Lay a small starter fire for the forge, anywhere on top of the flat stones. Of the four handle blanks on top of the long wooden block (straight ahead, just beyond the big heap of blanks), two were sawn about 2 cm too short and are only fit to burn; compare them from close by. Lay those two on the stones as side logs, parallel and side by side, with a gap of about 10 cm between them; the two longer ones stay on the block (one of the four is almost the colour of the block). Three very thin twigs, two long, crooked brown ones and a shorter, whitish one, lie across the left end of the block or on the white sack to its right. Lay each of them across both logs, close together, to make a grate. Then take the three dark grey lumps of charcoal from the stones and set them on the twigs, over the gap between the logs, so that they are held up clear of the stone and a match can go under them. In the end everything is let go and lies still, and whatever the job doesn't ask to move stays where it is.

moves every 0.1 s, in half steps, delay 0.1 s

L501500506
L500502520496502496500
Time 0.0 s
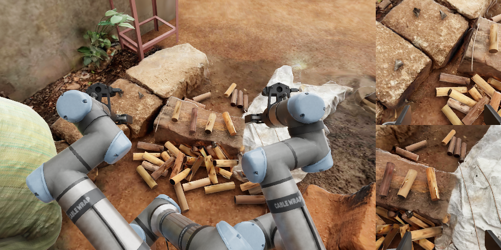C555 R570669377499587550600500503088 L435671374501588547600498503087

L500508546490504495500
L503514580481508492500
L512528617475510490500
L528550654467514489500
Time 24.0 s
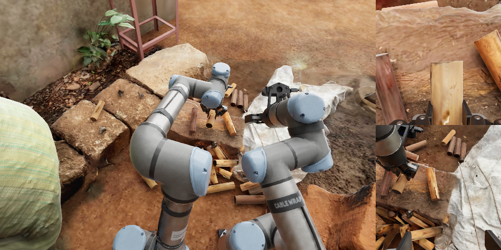C555 R570669377499587550600500503088 L535731427500600498596500471036

L500492500
L500494500
L500494500
L500494500
L500496500
L500496500
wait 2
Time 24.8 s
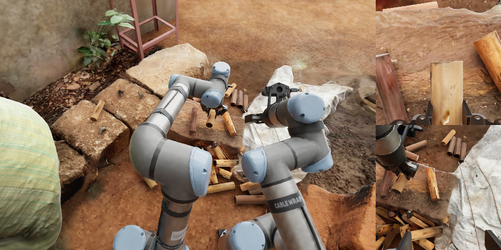C555 R570669377499587550600500503088 L535730428500600499596500471036

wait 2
L481500510
L431500532500498500490
L355500561502494500490
L265502587502490500490
L290502575502492500490
L224504579502488500490
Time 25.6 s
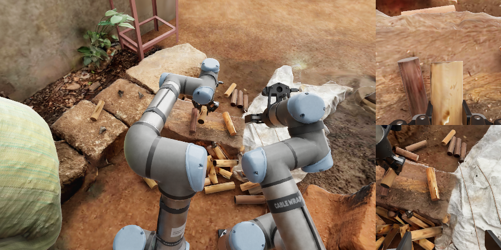C555 R570669377499587550600500503088 L517730436500600499597500474036

L288504555502492500490
L222504553502488500490
L284504535500492500490
L215504527502488498490
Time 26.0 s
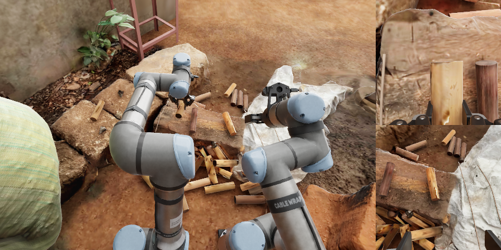C555 R570669377499587550600500503088 L487730443500600500598500478036

L279504516500492498490
L221504503502490500490
L287502497502492500490
L241504481502490500490
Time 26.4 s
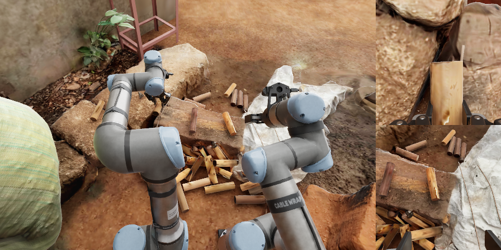C555 R570669377499587550600500503088 L457731445501600501598500482036

L226504464502488500490
L280504465502490500490
L291504456502492500490
L340504462500494500490
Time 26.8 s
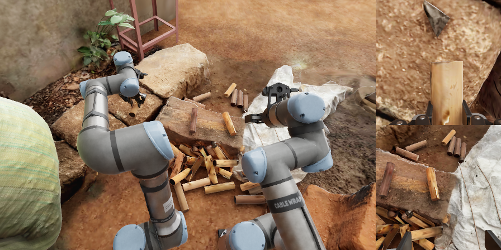C555 R570669377499587550600500503088 L425731441501600502599500487036

L389502470
L432502480
L465502489
L483502493
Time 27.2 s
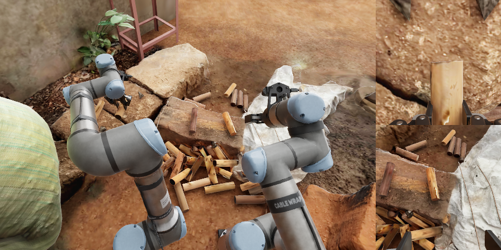C555 R570669377499587550600500503088 L415731439501600502599500488036

L492504497
L496504496
L498504498
hold
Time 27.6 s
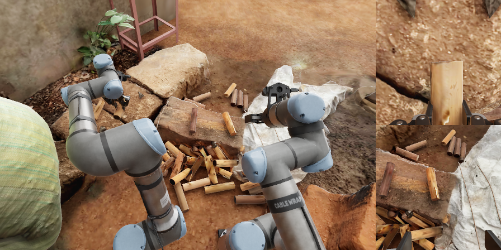C555 R570669377499587550600500503088 L414731438501600502599500488036

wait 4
L500514500
L498526500
L498526500
L498534500
L498538500
L500532502
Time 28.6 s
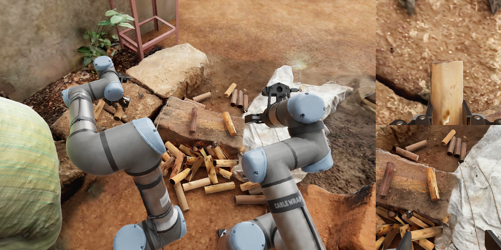C555 R570669377499587550600500503088 L414735438501600502599500488036

L500528502
L500522500
L500516500
L500510500
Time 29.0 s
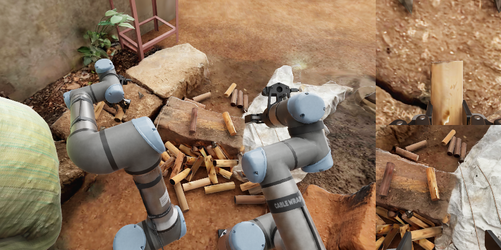C555 R570669377499587550600500503088 L414737438501600502599500488036

L500506500500500500514
L500504500500500500512
L500502500500500500512
L500502500500500500512
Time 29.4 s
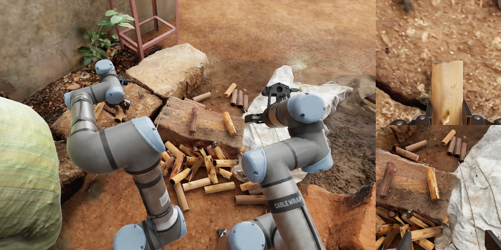C555 R570669377499587550600500503088 L414738438500600502599500488043

L500502500500500500511
hold
hold
hold
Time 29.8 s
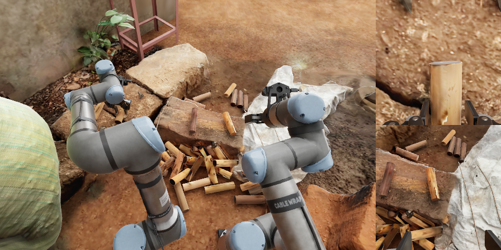C555 R570669377499587550600500503088 L414738438501600501599500488048

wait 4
L500488500
L500476500
L500464500
L500454502
L500448502
L500448502
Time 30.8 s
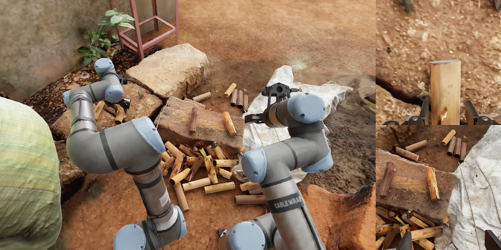C555 R570669377499587550600500503088 L414735438501600501599499488048

L500446502502500500467
L500446500502500500467
L500454500502500500467
L500466500
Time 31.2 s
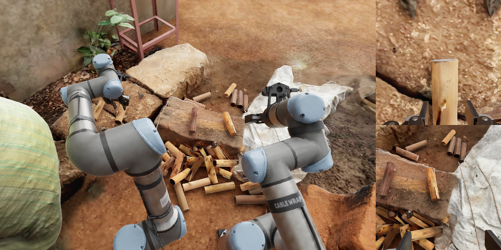C555 R570669377499587550600500503088 L414729438501600501599499488027

L500476500500500500481
L500484502
L500488502
L500492502
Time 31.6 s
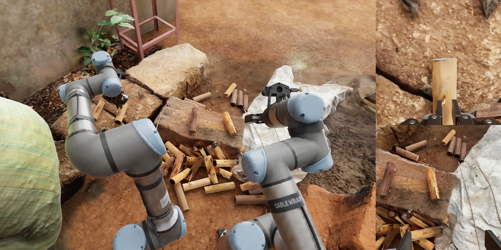C555 R570669377499587550600500503088 L414727438501600501599499488016

L500494502
L502496500
hold
hold
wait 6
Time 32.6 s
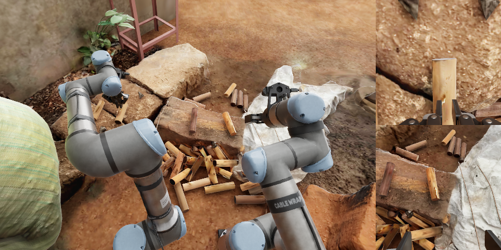C555 R570669377499587550600500503088 L414726438501600501599499488016

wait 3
L531504505498502502500
L612516514494508505500
L712530517491516507500
L698530514491516507500
L759540503489520509500
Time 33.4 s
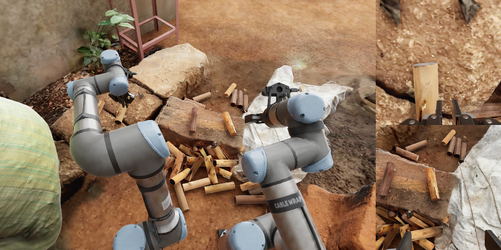C555 R570669377499587550600500503088 L432728440498600499599501483016

L699532498491516507500
L724534486491518509500
L695530481491516507500
L647524483493512507500
